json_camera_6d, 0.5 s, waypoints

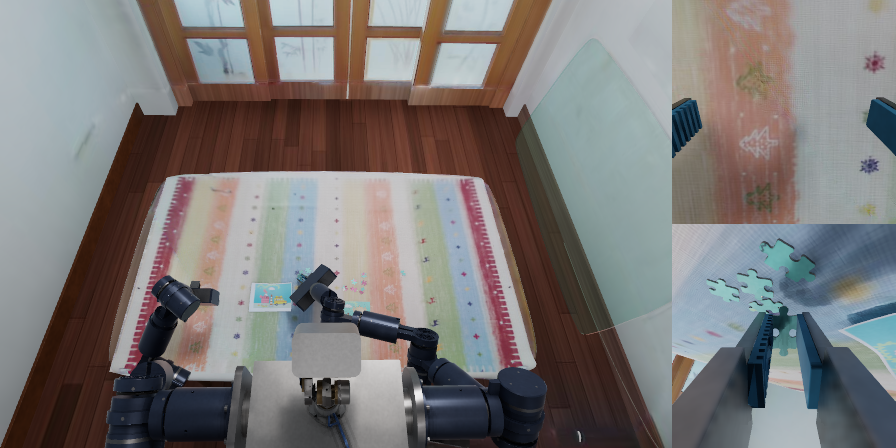R -126 198 1452, -40 -12 91, -69 70 -21, 13. L -441 258 1317, 1 31 95, 100 2 -2, 92. Camera 1357, 1 -55 -84
{"right": {"position": [-0.126, 0.198, 1.452], "rotation": [0.610, 0.706, 0.360, -0.685, 0.698, -0.209], "gripper": 0.013}, "left": {"position": [-0.441, 0.258, 1.317], "rotation": [0.022, -0.950, 0.312, 1.000, 0.018, -0.015], "gripper": 0.092}}

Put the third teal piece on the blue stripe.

{"right": {"position": [-0.129, 0.203, 1.454], "rotation": [0.611, 0.705, 0.361, -0.683, 0.700, -0.210], "gripper": 0.028}, "left": {"position": [-0.441, 0.257, 1.317], "rotation": [0.022, -0.950, 0.310, 1.000, 0.018, -0.016], "gripper": 0.092}}
